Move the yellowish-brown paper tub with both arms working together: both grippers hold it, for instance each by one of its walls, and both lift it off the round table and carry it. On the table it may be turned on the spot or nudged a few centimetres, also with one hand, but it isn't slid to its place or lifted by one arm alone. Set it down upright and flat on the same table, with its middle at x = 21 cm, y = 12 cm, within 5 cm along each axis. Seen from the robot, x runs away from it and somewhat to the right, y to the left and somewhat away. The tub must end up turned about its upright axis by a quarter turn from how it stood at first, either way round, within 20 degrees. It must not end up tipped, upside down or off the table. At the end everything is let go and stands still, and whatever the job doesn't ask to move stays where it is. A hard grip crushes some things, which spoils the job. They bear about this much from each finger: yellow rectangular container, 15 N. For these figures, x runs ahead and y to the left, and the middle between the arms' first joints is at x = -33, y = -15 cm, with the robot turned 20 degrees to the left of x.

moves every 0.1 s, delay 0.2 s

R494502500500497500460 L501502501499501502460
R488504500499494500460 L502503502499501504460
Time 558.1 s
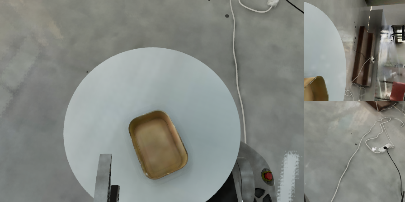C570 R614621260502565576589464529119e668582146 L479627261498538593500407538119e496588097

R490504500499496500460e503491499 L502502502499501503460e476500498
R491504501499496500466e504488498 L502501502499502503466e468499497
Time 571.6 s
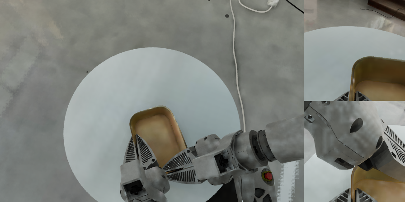C570 R506663261429570489469485594003e631602219 L488660285481557580594486532003e482623136

hold
hold
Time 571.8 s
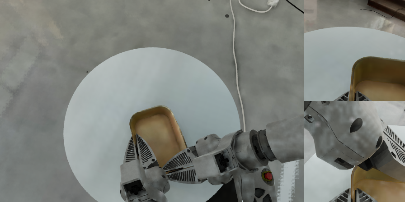C570 R506662261429570489470485594003e631602219 L488660285481556580594486532003e482623136

R500498501500502500500 L501499502500502500500
R500496502500504500500 L502497504500503500500
R500495504500506500500 L504495507500506500500
R500495505500507500500 L506495510500508500500
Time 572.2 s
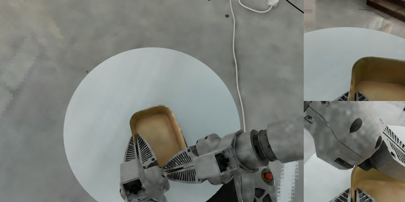C570 R506662262429570490471485595003e631602219 L488660286483556581594485530003e481623136

R500495506500508500500 L506494511500508501500
R500496507500508500500 L507495512500508501500
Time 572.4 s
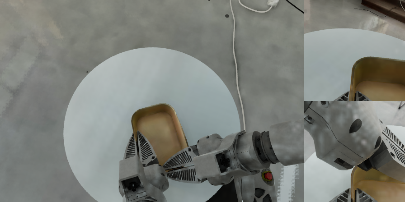C570 R506660263429570494477485596003e632603218 L489658288488556582596485524003e479624139

R500497507500509500500 L507496512500509500500
R500498507500509500500 L508497512500509500500
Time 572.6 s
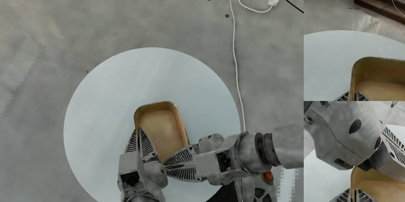C570 R506659264429570497481485597003e633603217 L490657290491556582597485521003e477624140

R501500507499509500500 L508499512499509501500
R501500507499509500500 L509500513499509501500
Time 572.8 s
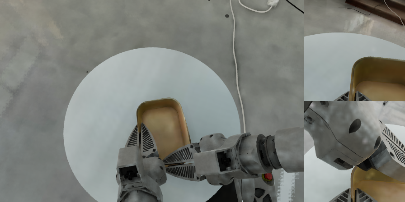C570 R506658266428570502487484598003e633604217 L492656292496556583598485515003e475625143

R500501508500509500500 L508500513500509501500
R500501508500508500500 L508500512500509500500e475496516
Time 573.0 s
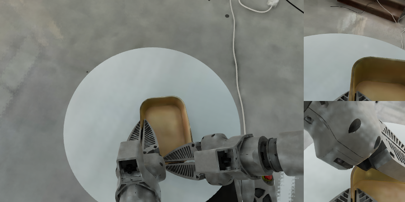C570 R506658267429570506493485599003e633605215 L494656295501556583599485509003e472625146

R500502507500509500500 L508501512500509500500e473495517
R499502508500509500500 L507501512500509501500
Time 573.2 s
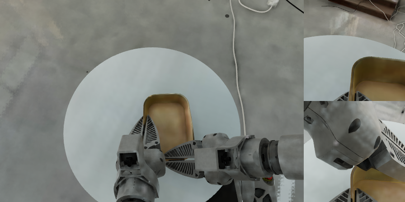C570 R506658269429570511501485599003e632606214 L496656298508556582599485501003e467625151

R499502508500509500500 L507501512500509501500
R499501508500509500500 L508501512500509501500
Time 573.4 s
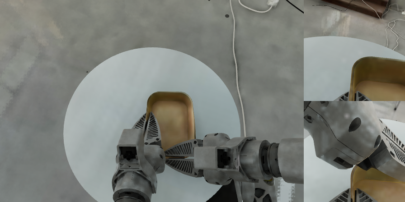C570 R506658271430570516507485599003e631608213 L498656300513556582599485495003e462624154

R500501508500509500500 L508502512499509501500
R499501508500509501500 L508502512499509500500e475489520
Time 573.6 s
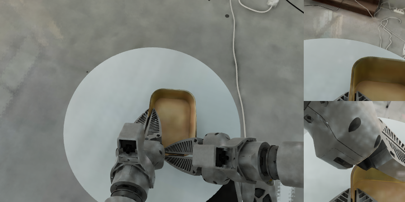C570 R506658273431570519512485598003e630609212 L499655302517556581598485490003e460623156

R499501509500509501500 L508501512500509500500e473487520
R499501509500508500500 L507501512500509501500
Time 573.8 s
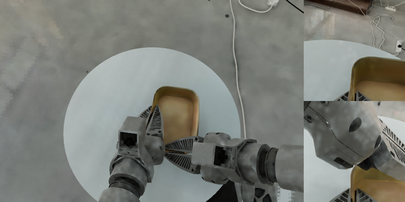C570 R506658275432570524518485597003e628611211 L501656305522556580598485484003e456621160

R499501509499508500500 L508501512500509501500
R499501510500509500500 L508501512500509501500
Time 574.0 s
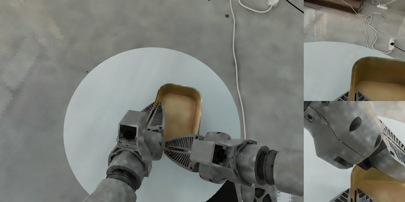C570 R506658277434569529525485596003e626613209 L504656307528556578596485476003e450618165

R499501509500509500500 L508501512500509501500
R499501510500509500500e488506497 L508501512500509500500
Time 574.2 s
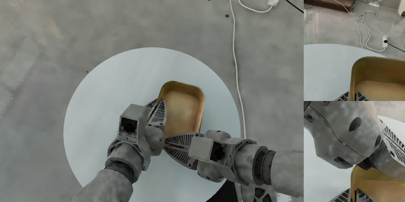C570 R506658279435570531530485594003e623614208 L505656309532556576595485471003e448617168

R499500510500509501500e488505497 L508500512500508500500
R500500510500508500500 L507500512500508501500
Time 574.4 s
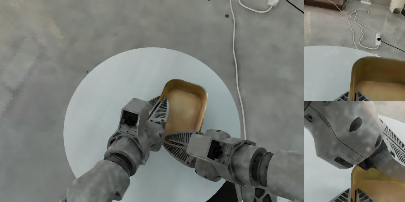C570 R506658281438570536536485592003e621616207 L507656311537556574593485465003e445615172

R500500510500508500500 L508500512500508501500e485483522
R499500511500509501500 L508500512500509501500e486482522
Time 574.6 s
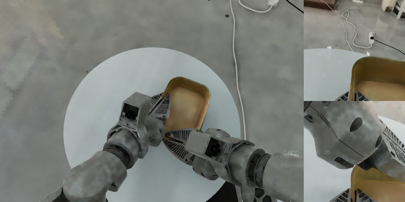C570 R507658284441570540542484589003e617617207 L510656314542557571590485459003e442611177

R499501510500509501500 L506500511501508500500
R499501511500509500500e484504497 L506500512501508500500
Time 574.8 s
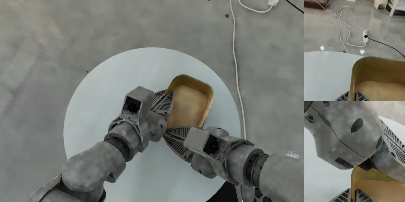C570 R507658286443570543546485587003e615618206 L512656315545557569588485455003e440609180

R500501511499509500500e484502499 L508501512500508501500
R500499512500508500500 L507498512500508501500
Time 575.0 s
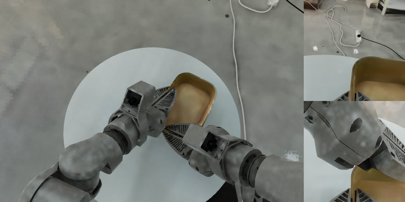C570 R507658288445569547552485584003e611620204 L514656317549556566585485449003e438607184

R499499512500508501500 L507498512501508500500
R500501512500509501500 L508500512501509500500
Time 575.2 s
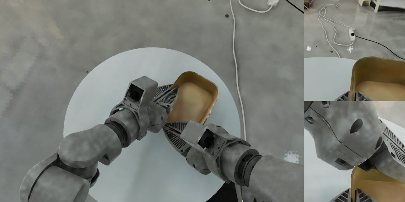C570 R508658290448570549557485581003e608620204 L516656319553557563582485444003e437604189

R500501511500508500500 L507500511500508501500
R500500512500508500500 L507500512500508501500
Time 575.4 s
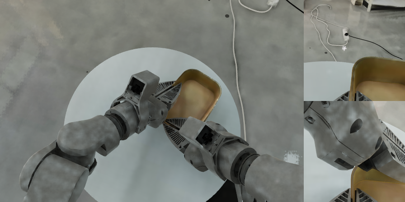C570 R508658293451570553562485577003e605621203 L518656321557556560578485439003e437602193

R500501514500509501500 L508499513501508500500
R500501514500509501500 L508499513501508500500
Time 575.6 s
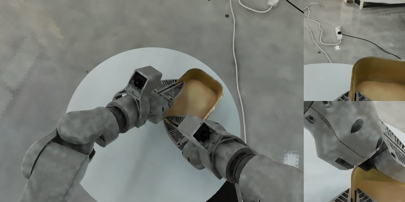C570 R508659295455570555566485574003e602621203 L520657323560557556574485435003e437599197

R500503512500509501500 L508502512500508500500
R501503513500509501500 L508502512500509500500
